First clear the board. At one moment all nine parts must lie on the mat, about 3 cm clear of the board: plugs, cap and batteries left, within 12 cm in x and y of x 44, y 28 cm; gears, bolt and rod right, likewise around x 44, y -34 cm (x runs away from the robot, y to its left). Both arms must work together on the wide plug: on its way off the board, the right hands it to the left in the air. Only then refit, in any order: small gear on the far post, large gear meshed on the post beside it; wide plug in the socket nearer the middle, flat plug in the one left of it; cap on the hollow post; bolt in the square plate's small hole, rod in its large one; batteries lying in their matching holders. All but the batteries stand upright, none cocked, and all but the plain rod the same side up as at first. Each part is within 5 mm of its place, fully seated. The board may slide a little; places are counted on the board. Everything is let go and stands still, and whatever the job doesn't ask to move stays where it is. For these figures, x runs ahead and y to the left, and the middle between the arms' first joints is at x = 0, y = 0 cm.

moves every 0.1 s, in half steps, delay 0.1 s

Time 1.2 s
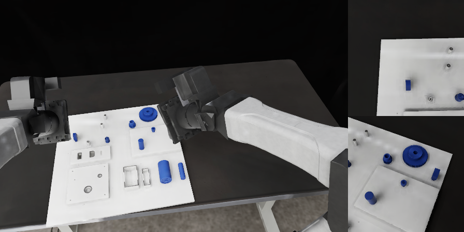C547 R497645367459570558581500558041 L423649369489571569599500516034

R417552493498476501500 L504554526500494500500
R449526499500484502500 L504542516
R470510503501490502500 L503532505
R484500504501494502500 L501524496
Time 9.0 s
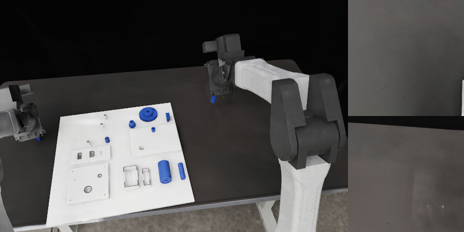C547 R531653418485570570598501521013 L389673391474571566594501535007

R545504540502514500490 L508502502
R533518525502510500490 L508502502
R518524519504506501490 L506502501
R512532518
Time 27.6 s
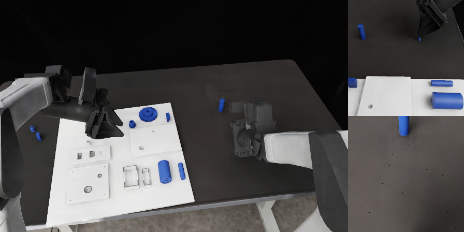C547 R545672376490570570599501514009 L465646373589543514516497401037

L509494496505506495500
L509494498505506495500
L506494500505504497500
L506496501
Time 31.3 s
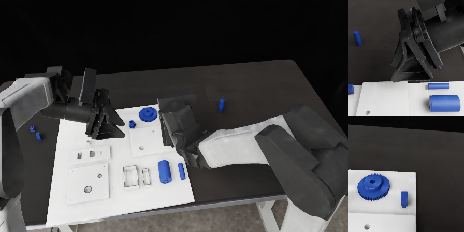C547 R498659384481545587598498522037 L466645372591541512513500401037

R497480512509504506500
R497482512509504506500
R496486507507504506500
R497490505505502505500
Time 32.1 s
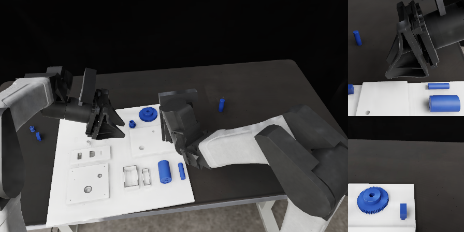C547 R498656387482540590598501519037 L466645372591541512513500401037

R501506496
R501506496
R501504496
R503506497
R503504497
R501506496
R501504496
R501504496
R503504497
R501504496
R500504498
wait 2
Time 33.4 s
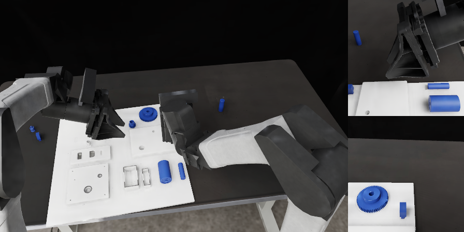C547 R498657386482540590598501519037 L466645372591541512513500401037

R491498527
R484494554502500500500
R477498581
R478502595
R480508596
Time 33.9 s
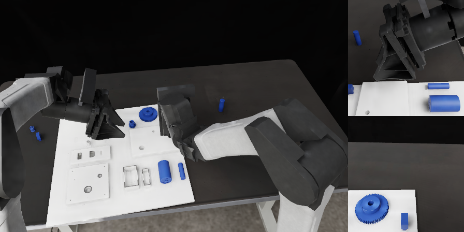C547 R496657394482540590598502518037 L466645372591541512513500401037

R483508566
R485522552
R485532542
R486538546
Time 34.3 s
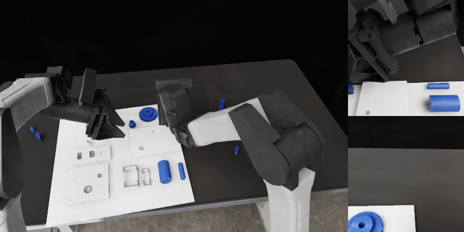C547 R494660404483540590598502518037 L466645372591541512513500401037

R489530543
R494518533506498501500
R492506525510498502500
R491502520510498502500
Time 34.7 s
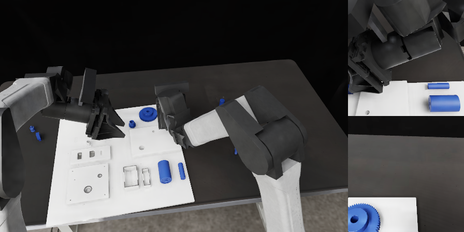C547 R494668406483543589598500518037 L466645372591541512513500401037

R494504517508498502500
R497512512
R498520508
R501524504
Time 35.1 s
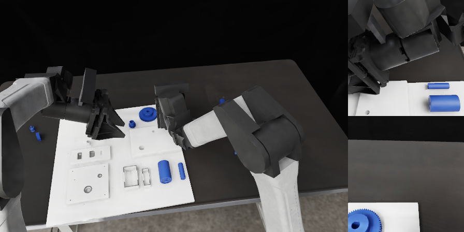C547 R493668408482540590598502519037 L466645372591541512513500401037

R503526503501500496500
R503522503
R503516505
R501510504
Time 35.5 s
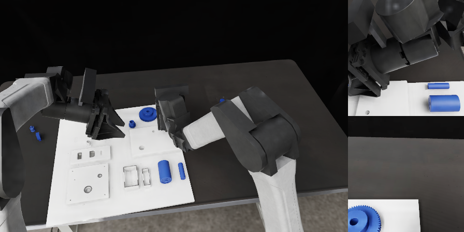C547 R493670408482541590598501519037 L466645372591541512513500401037

R501510504
R501510504
R501512504
R501510502
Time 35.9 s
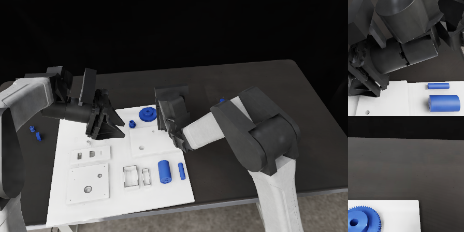C547 R493670408482540590598501519037 L466645372591541512513500401037

R501506502
hold
hold
hold
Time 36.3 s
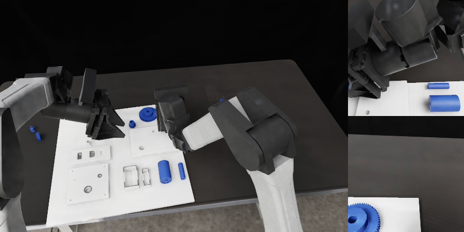C547 R493672408482540590598500520037 L466645372591541512513500401037

hold
hold
R500500500498500501463
R500500500498500501463
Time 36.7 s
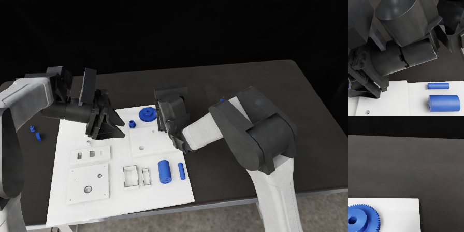C547 R493671408482540590598500520030 L466645372591541512513500401037

R500500500500500500477
R500502500498500500492
R500502500498500500492
R500502500498500500492
R495454505503500503492
R491408512509500506492
R489372501509498506492
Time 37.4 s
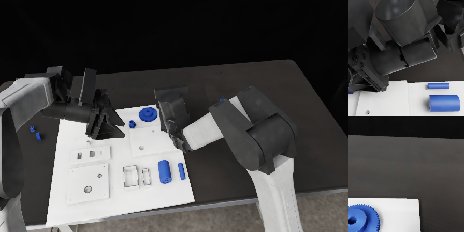C547 R493671408482541590598500520009 L466645372591541512513500401037

R488340491511496507492
R486366480511480505492
R488414472506466501492
R491466463499454496492
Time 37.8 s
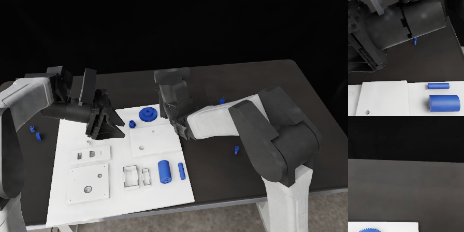C547 R492652408478535591597502523009 L466645372591541512513500401037

R493500453494448490492
R492504449496444491492
R482486448500442494492
R474470448505440497492
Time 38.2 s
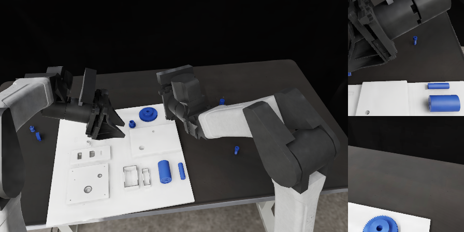C547 R492654403459539582590501544009 L466645372591541512513500401037

R472462449506440500492
R474462448508440500492
R476466449506440500492
R478468447507440498492
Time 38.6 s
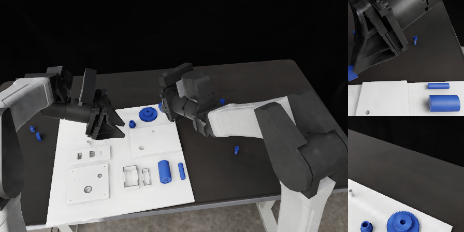C547 R489650398439538569575500566009 L466645372591541512513500401037

R476468447507440498492
R476474447504440499492
R476476447504438499492
R475474450504438499492
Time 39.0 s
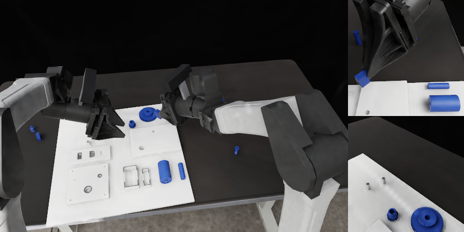C547 R488651392423540550555501584009 L466645372591541512513500401037

R478480449504440499492
R478486447502440499492
R481494444500440498492
R483498444499440498492
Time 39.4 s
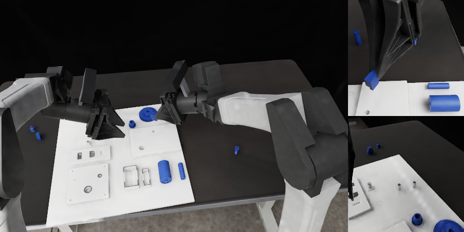C547 R485647386412539529530498595009 L466645372591541512513500401037

R487498445499444498492
R491496454498456500492
R495500455498464500492
R498502460498470500492
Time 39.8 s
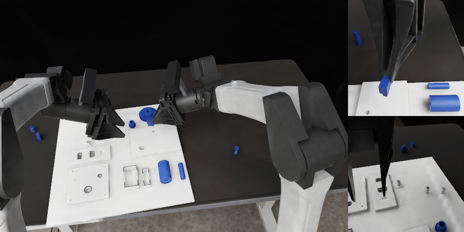C547 R483647381408540507507498600009 L466645372591541512513500401037

R497502464498472500492
R497500470498474500492
R497498472498476501492
R497498472498476501492
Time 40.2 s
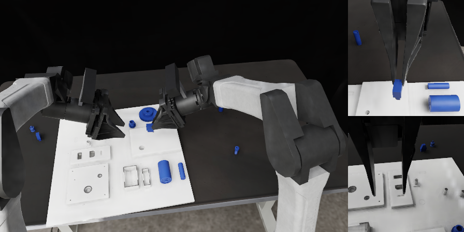C547 R483648377409540495495500600009 L466645372591541512513500401037

R498498477498482501492
R498496483500488502492
R497494487500492502492
R498492493
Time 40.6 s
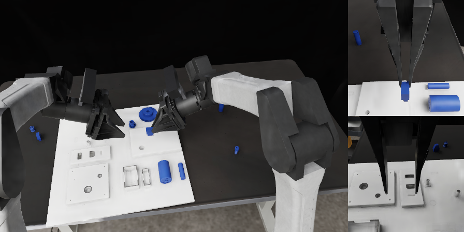C547 R483649374409541488487502599009 L466645372591541512513500401037

R497492495
R496492499
R496492499
R496494499
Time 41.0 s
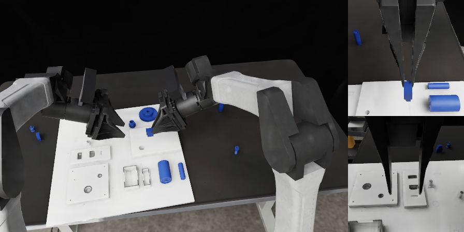C547 R483648374409540486486501599009 L466645372591541512513500401037

hold
hold
hold
L520490503504500501500
L538482504506500500500
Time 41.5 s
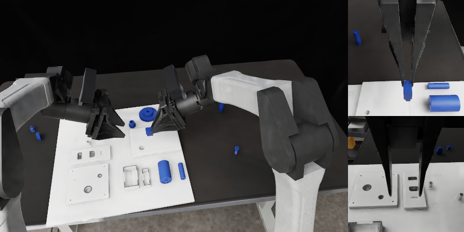C547 R483648374409540486485501599009 L466645372591541512513499401037

L556486508508500500500
L556488514508498500500
L546494522506496500500
L533498525504494499500
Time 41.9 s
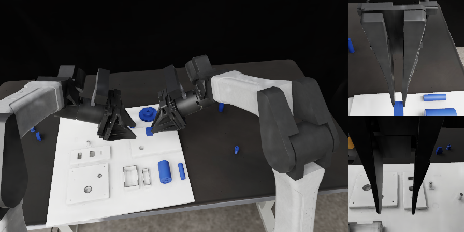C547 R483648374409540486485501599009 L475645370591541510511500401037

L523504524504494499500
L517506521502496500500
L514510516
L513510514
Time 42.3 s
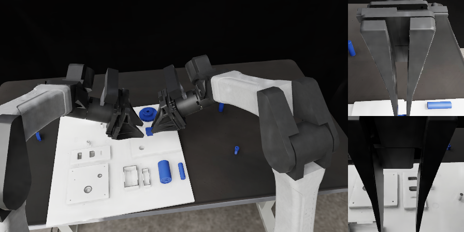C547 R483648374409540486485501599009 L479645372591541512513501401037

L513516514500498500500
L512520511498498500500
L510520511
L508520510
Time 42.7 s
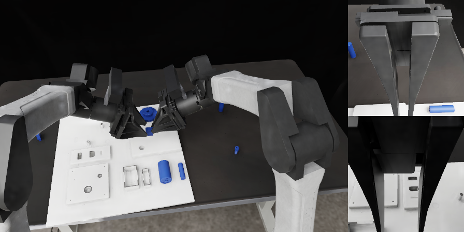C547 R483648374409540486485501599009 L481646373590541512513501401037

L504518509
L502520509
L500520506
L500520506
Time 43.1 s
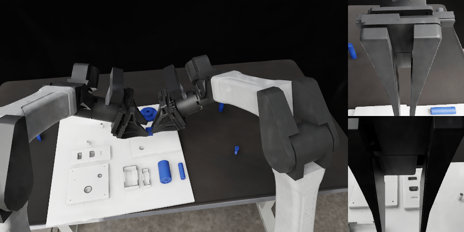C547 R483648374409540486485501599009 L482646373591541513513502401037

L501518504
L500514502
L500506502
hold
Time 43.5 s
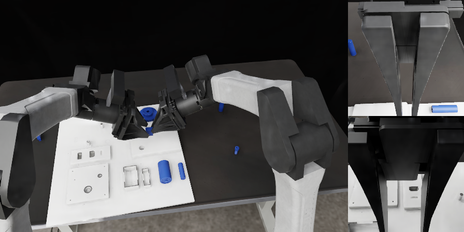C547 R483648374409540486485501599009 L482648374590541512514500401037

hold
hold
L502498500500500500463
L500498502500500500463
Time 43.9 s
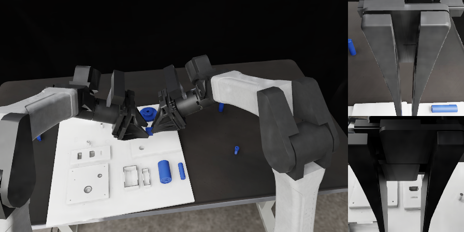C547 R483648374409540486485501599009 L482648374590541512514500401030

L500498502500500500477
L500498500500500500491
L500498500500500500491
L500500500500500500491
R500500502500500500528
R500500502500500500528
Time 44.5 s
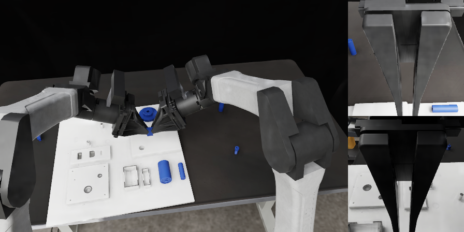C547 R483648374409540486485501599010 L482648374590541513514500401009

R500500500500500500524
hold
R517478506506500501500 L479492503
R535456515510500502500 L457488506504500499492
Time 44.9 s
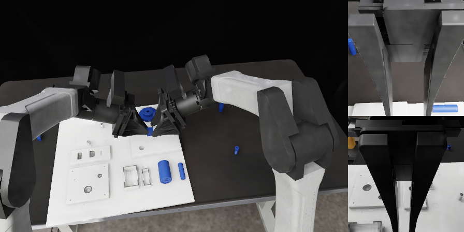C547 R483648374409540486485501599035 L482648374590541512514500401009

R549460519508504502500 L430488499504496499492
R559470521504506501500 L411492492504492499492
R553486509498504500500 L411494484502492499491
R535492501495512497500 L416492481503486497492
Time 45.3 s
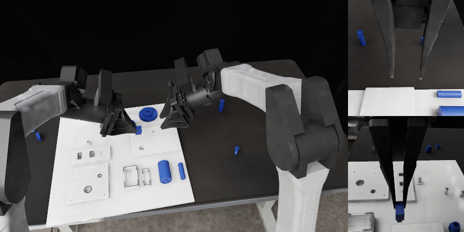C547 R490645378409540491489498599035 L471649375589543517518501402009

R515492498493520494500 L420488482505478495492
R508494494493522494500 L438484484505478495492
R501494504496528491500 L434478500511472497492
R498498516499534489500 L427476512513468497492
